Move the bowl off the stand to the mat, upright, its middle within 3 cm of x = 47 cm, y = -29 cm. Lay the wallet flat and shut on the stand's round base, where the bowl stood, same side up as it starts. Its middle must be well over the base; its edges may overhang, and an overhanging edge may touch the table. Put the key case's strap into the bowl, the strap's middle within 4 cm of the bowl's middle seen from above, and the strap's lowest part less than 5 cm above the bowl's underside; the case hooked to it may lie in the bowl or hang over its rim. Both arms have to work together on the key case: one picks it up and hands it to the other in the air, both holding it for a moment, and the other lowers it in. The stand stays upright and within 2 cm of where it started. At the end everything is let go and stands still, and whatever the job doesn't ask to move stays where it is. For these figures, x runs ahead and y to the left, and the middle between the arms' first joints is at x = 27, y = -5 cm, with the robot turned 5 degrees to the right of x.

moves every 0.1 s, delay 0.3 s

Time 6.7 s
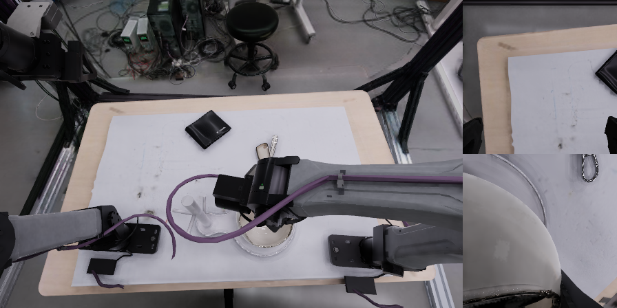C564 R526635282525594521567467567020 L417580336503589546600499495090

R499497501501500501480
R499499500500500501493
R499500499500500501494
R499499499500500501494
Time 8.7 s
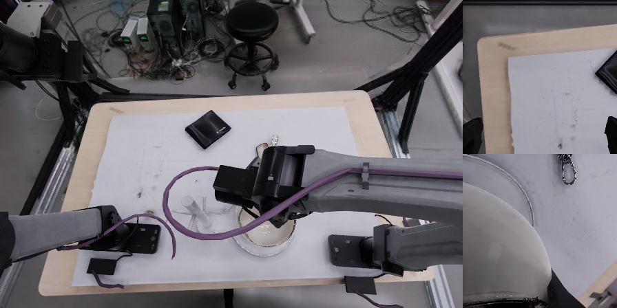C564 R527627283524594523567467567007 L417580336503589546600499495090

hold
hold
hold
hold
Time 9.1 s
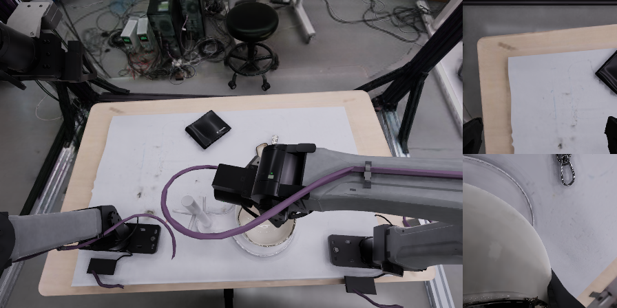C564 R526626283524594523567467567007 L417580336503589546600499495090

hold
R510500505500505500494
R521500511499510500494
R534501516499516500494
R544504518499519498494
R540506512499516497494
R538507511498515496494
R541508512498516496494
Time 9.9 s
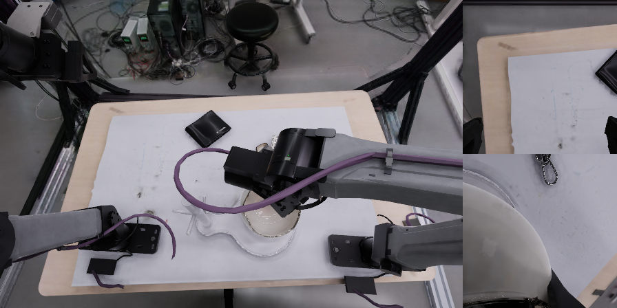C564 R532624288523595521575469559007 L417580336503589546600499495090

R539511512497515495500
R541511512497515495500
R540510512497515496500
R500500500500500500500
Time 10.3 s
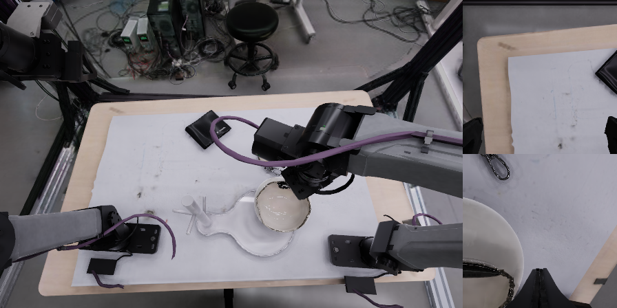C564 R543623294525595517585470543000 L417580336503589546600499495090

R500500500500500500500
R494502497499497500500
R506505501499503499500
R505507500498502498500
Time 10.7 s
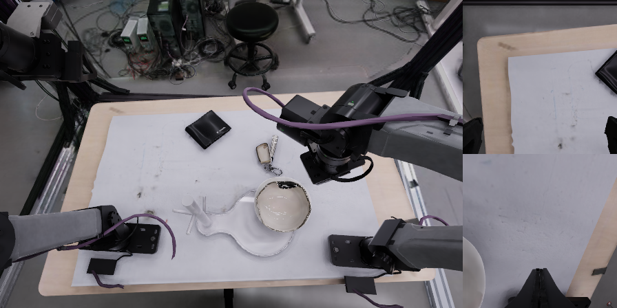C564 R548621297525595516589471535000 L417580336503589546600499495090

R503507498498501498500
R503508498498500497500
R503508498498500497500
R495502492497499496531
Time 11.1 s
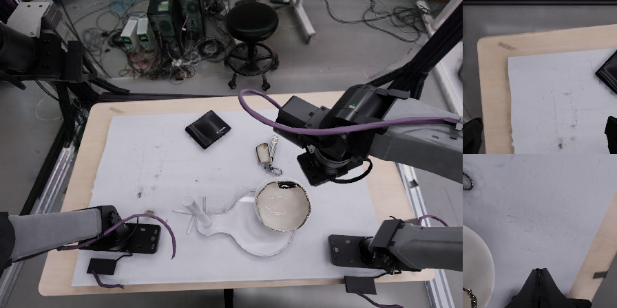C564 R549621297525596516590471532000 L417580336503589546600499495090

R487496485497497495531
R479492479497496495523
R476489479497497496500
R481491480497499496500
R490496485497501496500
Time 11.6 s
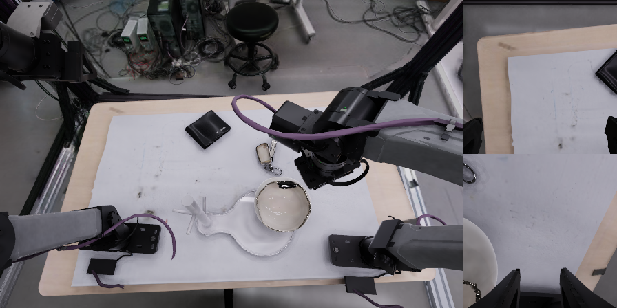C564 R547620295527595515588469536030 L417580336503589546600499495090

R493498486498502496508
R494500488498501496508
R491500489498500497505
R491501490498500497500
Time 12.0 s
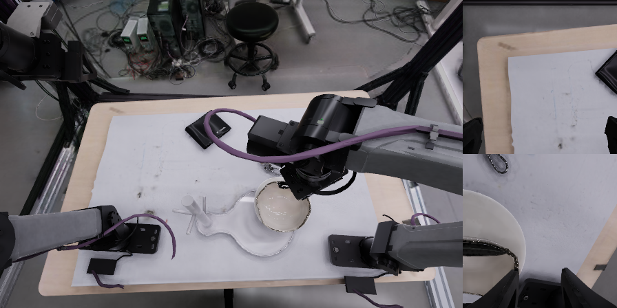C564 R540618290528595515586468540034 L417580336503589546600499495090

R492500491498501497500
R493500491498501497500
R493500491498500497500
R494501491
